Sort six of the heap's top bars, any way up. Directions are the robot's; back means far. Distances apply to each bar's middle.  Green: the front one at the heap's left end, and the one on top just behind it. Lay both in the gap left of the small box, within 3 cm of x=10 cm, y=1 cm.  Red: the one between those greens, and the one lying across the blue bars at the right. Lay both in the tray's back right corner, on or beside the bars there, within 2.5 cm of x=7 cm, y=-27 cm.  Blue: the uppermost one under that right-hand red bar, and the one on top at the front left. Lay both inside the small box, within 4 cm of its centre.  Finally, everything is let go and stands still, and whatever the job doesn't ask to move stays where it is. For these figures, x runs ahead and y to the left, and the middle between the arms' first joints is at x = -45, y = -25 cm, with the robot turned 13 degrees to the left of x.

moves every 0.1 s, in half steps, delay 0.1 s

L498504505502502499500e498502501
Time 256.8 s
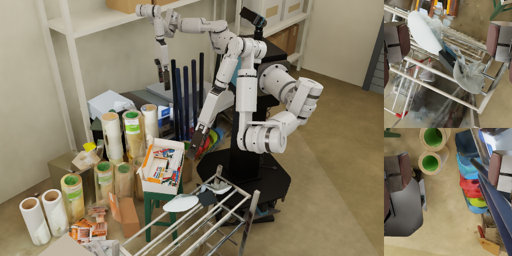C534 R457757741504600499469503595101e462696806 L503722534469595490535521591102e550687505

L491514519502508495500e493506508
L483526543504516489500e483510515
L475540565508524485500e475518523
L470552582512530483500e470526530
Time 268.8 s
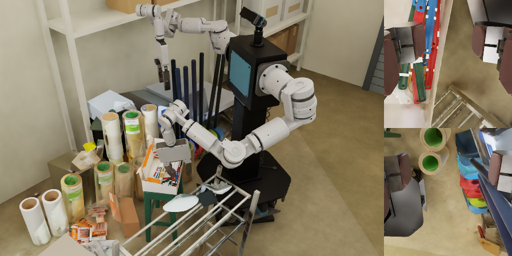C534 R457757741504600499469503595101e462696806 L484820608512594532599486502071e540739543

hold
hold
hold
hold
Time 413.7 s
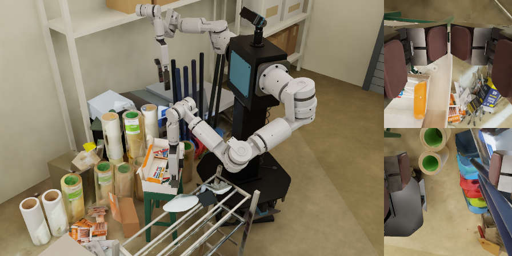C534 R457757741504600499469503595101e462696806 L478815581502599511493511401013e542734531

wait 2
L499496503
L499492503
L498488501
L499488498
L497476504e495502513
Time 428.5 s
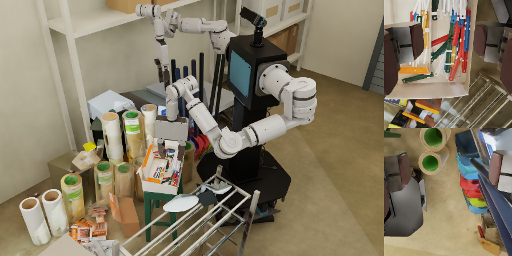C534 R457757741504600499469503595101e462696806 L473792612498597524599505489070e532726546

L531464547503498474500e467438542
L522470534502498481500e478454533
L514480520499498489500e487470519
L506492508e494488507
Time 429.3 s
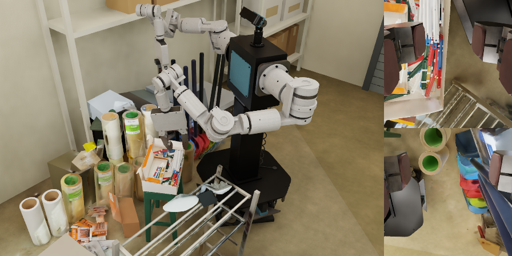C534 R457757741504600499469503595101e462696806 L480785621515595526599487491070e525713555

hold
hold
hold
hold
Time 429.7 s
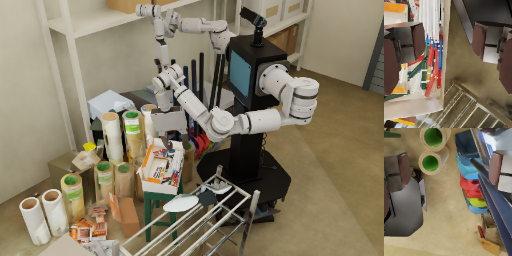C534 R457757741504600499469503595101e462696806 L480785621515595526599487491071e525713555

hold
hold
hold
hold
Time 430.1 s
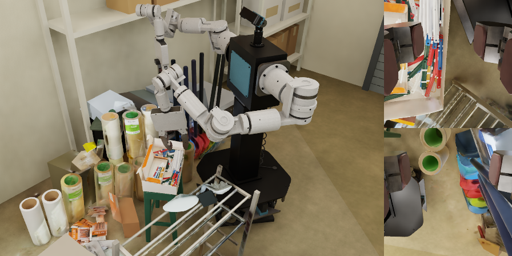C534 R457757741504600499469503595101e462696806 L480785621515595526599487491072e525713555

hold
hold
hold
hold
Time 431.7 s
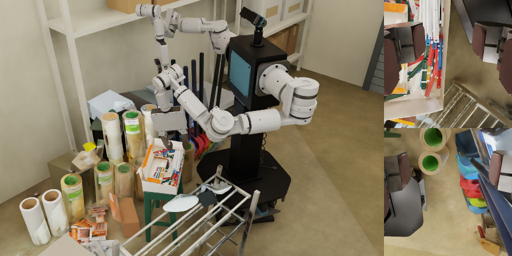C534 R457757741504600499469503595101e462696806 L480785621515595526599487491069e525713555

hold
hold
hold
hold
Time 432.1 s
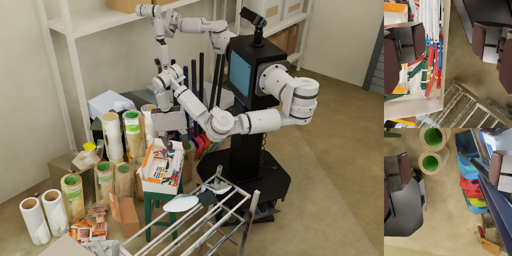C534 R457757741504600499469503595101e462696806 L480785621515595526599487491070e525713555

hold
hold
hold
hold
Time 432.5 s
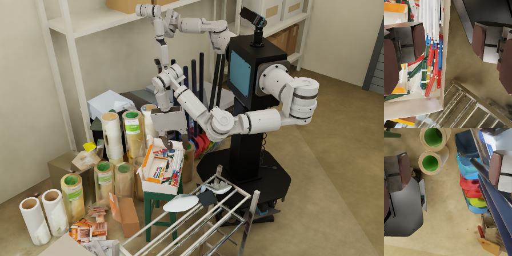C534 R457757741504600499469503595101e462696806 L480785621515595526599487491071e525713555

hold
hold
hold
hold
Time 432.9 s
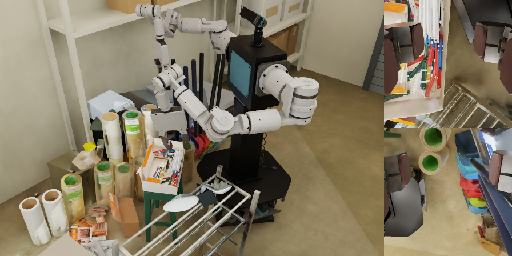C534 R457757741504600499469503595101e462696806 L480785621515595526599487491072e525713555

hold
hold
hold
hold
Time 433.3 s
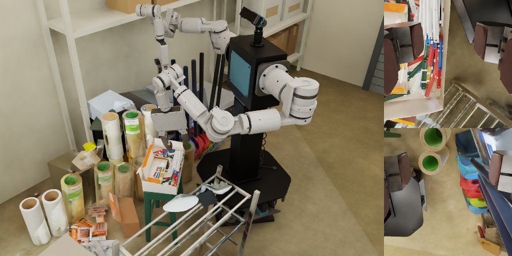C534 R457757741504600499469503595101e462696806 L480785621515595526599487491072e525713555

hold
hold
hold
hold
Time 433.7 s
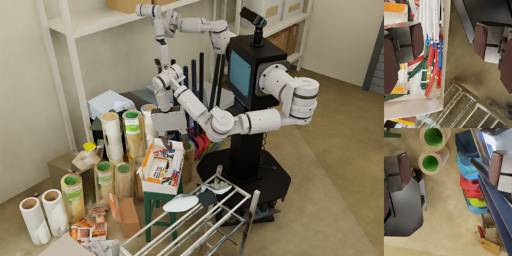C534 R457757741504600499469503595101e462696806 L480785621515595526599487491071e525713555

hold
hold
hold
hold
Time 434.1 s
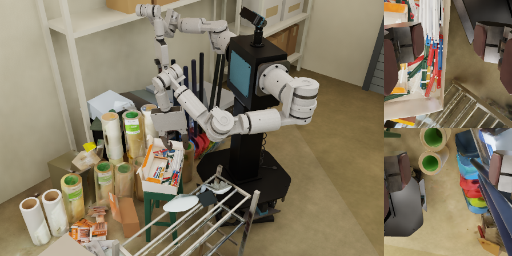C534 R457757741504600499469503595101e462696806 L480785621515595526599487491070e525713555

hold
hold
hold
hold
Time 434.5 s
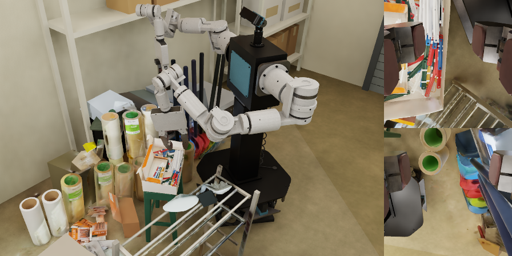C534 R457757741504600499469503595101e462696806 L480785621515595526599487491069e525713555

hold
hold
hold
L498500501500500500505
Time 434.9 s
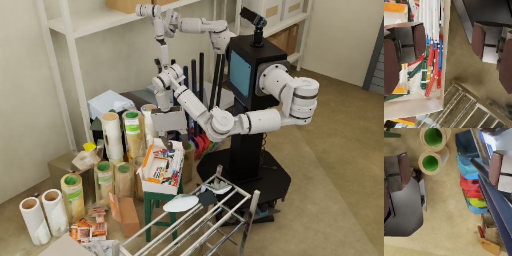C534 R457757741504600499469503595101e462696806 L480785621515595526599487491070e525713555

L498500501
hold
hold
hold
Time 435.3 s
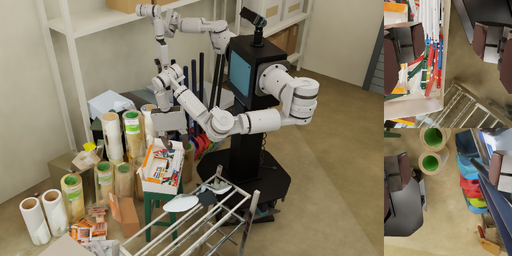C534 R457757741504600499469503595101e462696806 L480785621516595526599486491072e525713555

hold
hold
hold
hold
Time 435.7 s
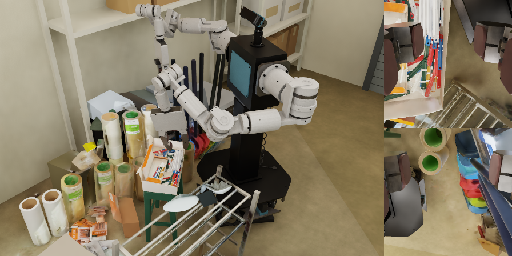C534 R457757741504600499469503595101e462696806 L480786621516595526599486491073e525713555

hold
hold
hold
hold
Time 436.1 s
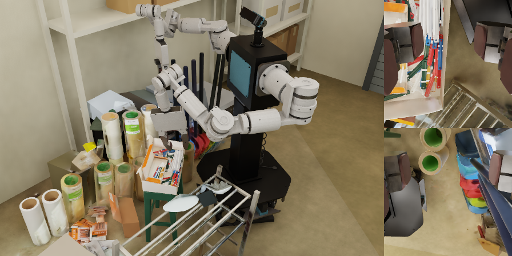C534 R457757741504600499469503595101e462696806 L480785621516595526599486491072e525713555

hold
L499500498500498500505e502504495
L499504498500492500500e504508494
L497510499499484498500e507514490
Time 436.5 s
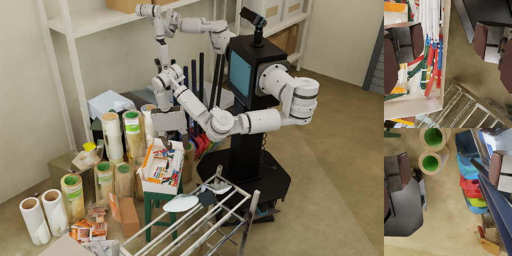C534 R457757741504600499469503595101e462696806 L480786621515595526599486492071e525713555

L496516500499476498500e508520489
L495520498498470496500e510526489
L495524498500466496500e514530487
L493526499500460496500e515534484
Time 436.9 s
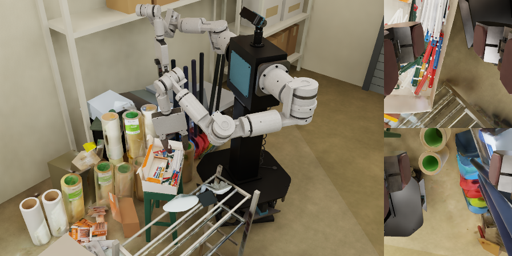C534 R457757741504600499469503595101e462696806 L479789621513595527598484511070e527718553

L492528497499454494500e519538484
L493530494501452493500e519540484
L493530494501450493500e523542483
L493530494500446491500e523540483
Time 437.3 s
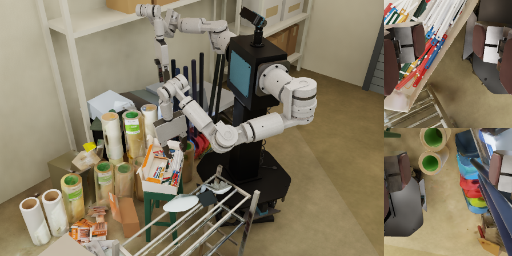C534 R457757741504600499469503595101e462696806 L477795620507595530587479544069e531725549

L492530493502446490500e525540484
L491528491503448492500e529542482
L494528492503448492500e530542484
L496526491505450491505e530540484
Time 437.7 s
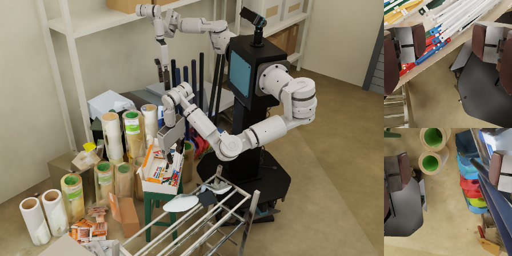C534 R457757741504600499469503595101e462696806 L475801618500594533561474575071e536734546

L495524489505452491500e528536485
L495522489503456492500e527532487
L498518490504462494500e525528488
L498514492505468496500e524526489
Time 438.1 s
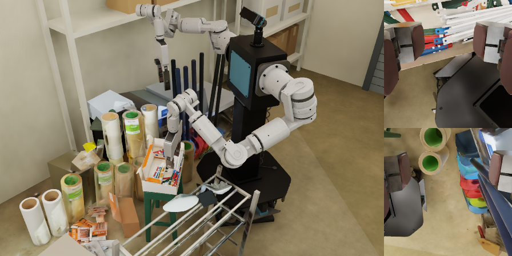C534 R457757741504600499469503595101e462696806 L474805616495594534531469590072e541740543

L498512492504472494500e518520492
L499510494503480496500e514514496
L498506496502490499500e507508497
Le502502499
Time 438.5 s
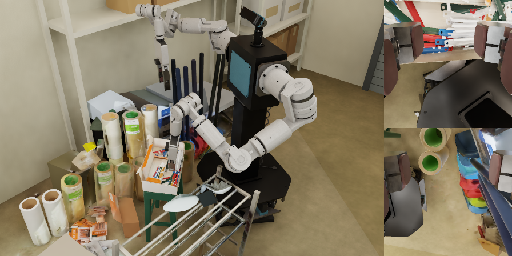C534 R457757741504600499469503595101e462696806 L474807615491593535514466593073e545744542

hold
hold
hold
hold
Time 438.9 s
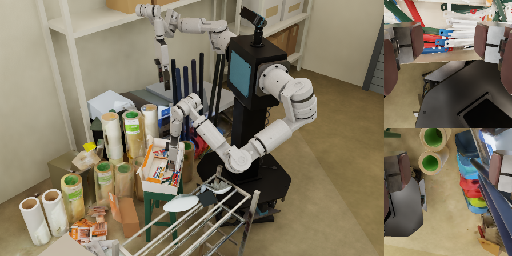C534 R457757741504600499469503595101e462696806 L474808615491593536513466593072e545745542

hold
hold
hold
hold
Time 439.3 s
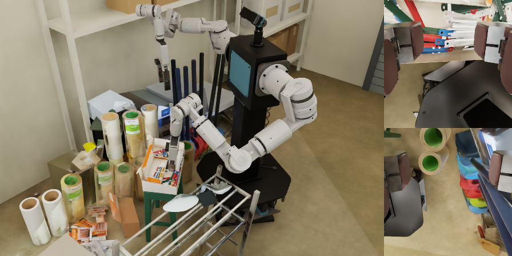C534 R457757741504600499469503595101e462696806 L474808615491593536513466593071e545745542

hold
hold
hold
hold
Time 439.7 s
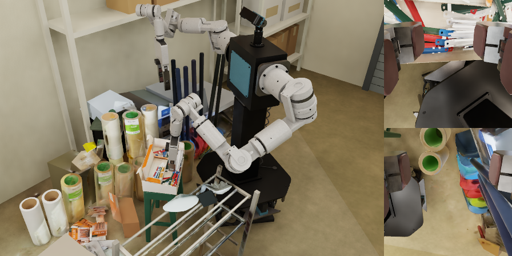C534 R457757741504600499469503595101e462696806 L474808615491593536513466593070e545745542

hold
hold
hold
hold
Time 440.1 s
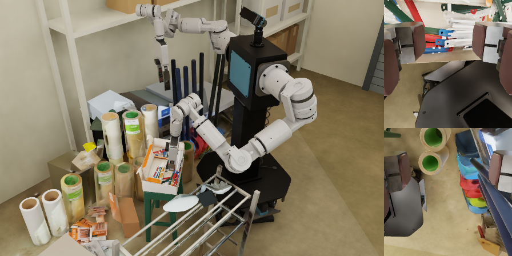C534 R457757741504600499469503595101e462696806 L474808615491593536513466593070e545745542

hold
hold
hold
hold
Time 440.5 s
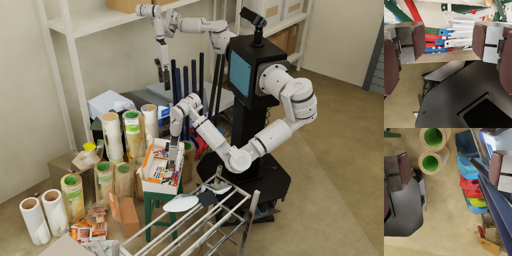C534 R457757741504600499469503595101e462696806 L474808615491593536513466593071e545745542

hold
hold
hold
hold
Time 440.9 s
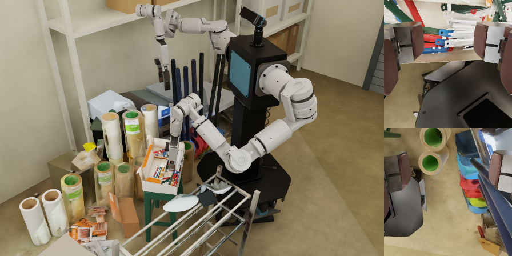C534 R457757741504600499469503595101e462696806 L474808615491593536513466593073e545745542

hold
hold
hold
hold
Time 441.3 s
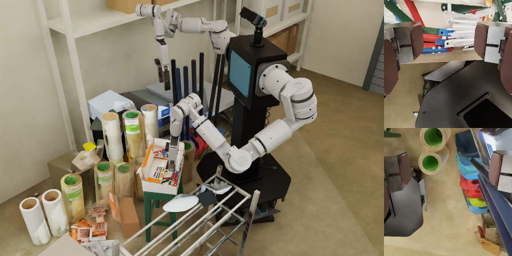C534 R457757741504600499469503595101e462696806 L474808615491593536513466593073e545745542

hold
hold
hold
hold
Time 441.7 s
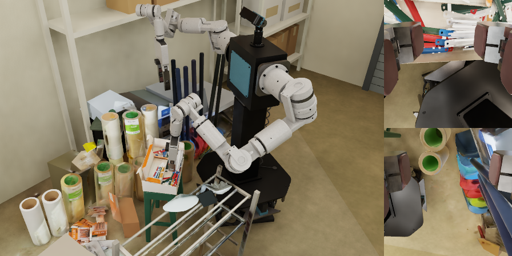C534 R457757741504600499469503595101e462696806 L474808615491593536513466593071e545745542

hold
hold
hold
hold
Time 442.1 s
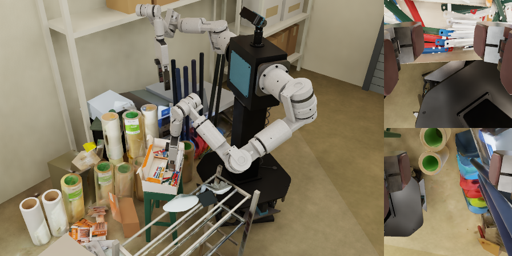C534 R457757741504600499469503595101e462696806 L474808615491593536513466593070e545745542

hold
hold
hold
hold
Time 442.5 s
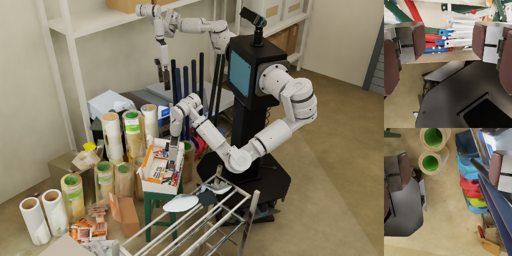C534 R457757741504600499469503595101e462696806 L474808615491593536513466593070e545745542

hold
hold
hold
hold
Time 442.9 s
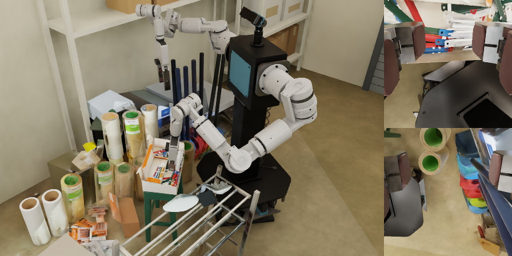C534 R457757741504600499469503595101e462696806 L474808615491593536513466593071e545745542

hold
hold
hold
L499512503e502496486
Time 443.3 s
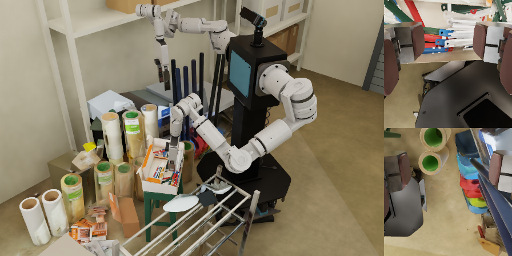C534 R457757741504600499469503595101e462696806 L474808615491593536513466593072e545744541

L504542505e509486454
L518568500e518478430
L521562492497500499505e517480441
L513532490e508490474
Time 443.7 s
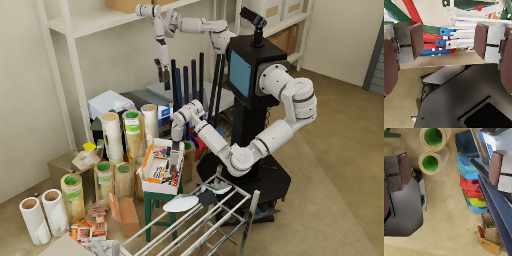C534 R457757741504600499469503595101e462696806 L475817616491593536512465593073e547742533

L503506496
hold
hold
hold
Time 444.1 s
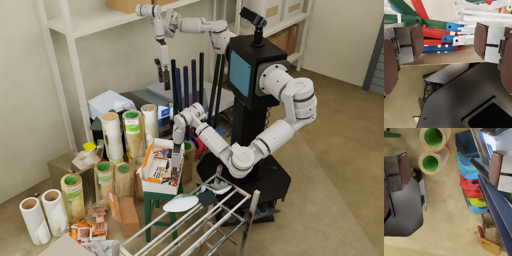C534 R457757741504600499469503595101e462696806 L476819615491593535512466593071e548741530

hold
hold
hold
hold
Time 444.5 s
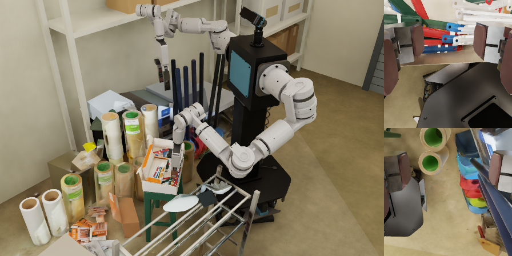C534 R457757741504600499469503595101e462696806 L476819615491593535512466593070e548741530

hold
hold
hold
hold
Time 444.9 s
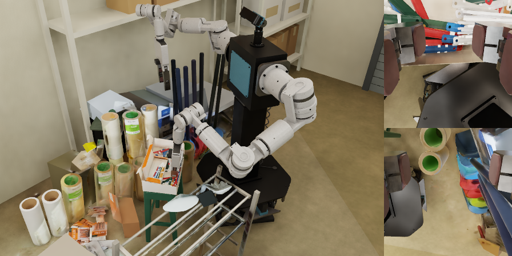C534 R457757741504600499469503595101e462696806 L476819615491593535512466593070e548741530

hold
hold
hold
hold
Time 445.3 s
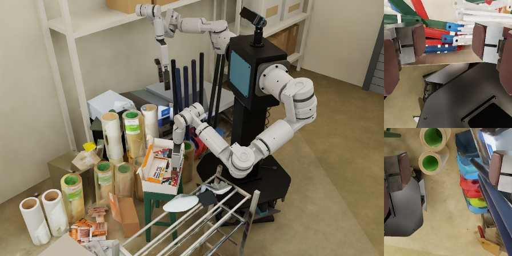C534 R457757741504600499469503595101e462696806 L476819615491593535512466593071e548741530

hold
hold
hold
hold
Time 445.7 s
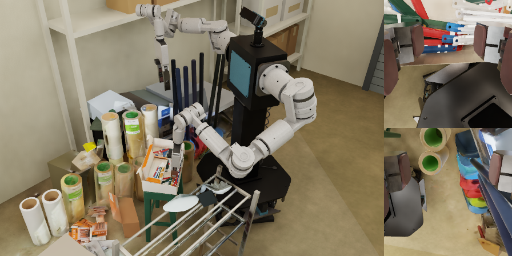C534 R457757741504600499469503595101e462696806 L476819615491593535512466593073e548741530

hold
hold
hold
hold
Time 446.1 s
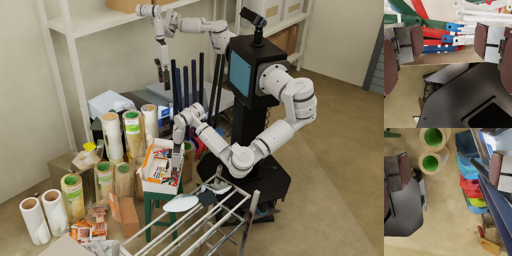C534 R457757741504600499469503595101e462696806 L476819615491593535512466593072e548741530

hold
hold
hold
hold
